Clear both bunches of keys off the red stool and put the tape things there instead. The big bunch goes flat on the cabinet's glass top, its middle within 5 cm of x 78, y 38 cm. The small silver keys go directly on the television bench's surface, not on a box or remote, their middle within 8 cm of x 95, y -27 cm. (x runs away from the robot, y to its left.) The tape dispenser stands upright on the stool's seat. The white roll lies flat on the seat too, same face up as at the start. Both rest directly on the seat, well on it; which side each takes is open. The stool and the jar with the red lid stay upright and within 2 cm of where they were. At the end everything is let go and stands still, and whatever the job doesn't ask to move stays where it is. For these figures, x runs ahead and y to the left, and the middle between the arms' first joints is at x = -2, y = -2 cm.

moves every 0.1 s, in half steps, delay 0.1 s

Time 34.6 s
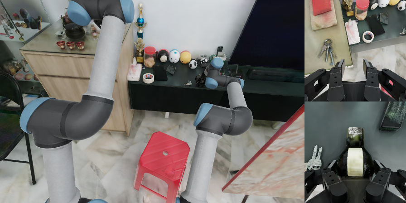C546 R605700494497591542600500507067 L450587450513589544596500472036

R498506501500500500460
R498506501500500500460
R500506500500500500460
R500506500
R499506498
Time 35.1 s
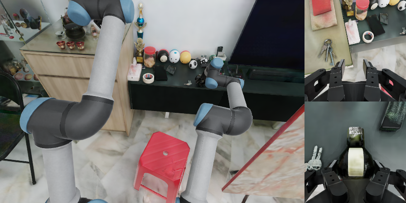C546 R605700494497590542600500507067 L450587450513589544596500472036

R499506498
R499506498
R499482498
R499460498
R492436481
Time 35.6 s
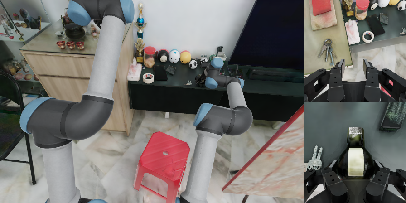C546 R605697493497591542600500507067 L450587450513589544596500472036

R488424466
R481418437
R476420421
R479432427
R484442444
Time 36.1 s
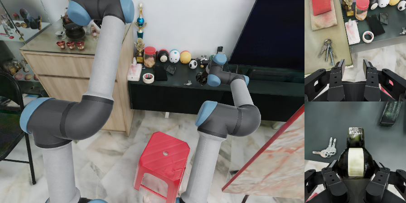C546 R600684479497591541600500507067 L450587450513589544596500472036

R491464473
R498476490
R501486502
R501486502
R501486502
R501486502
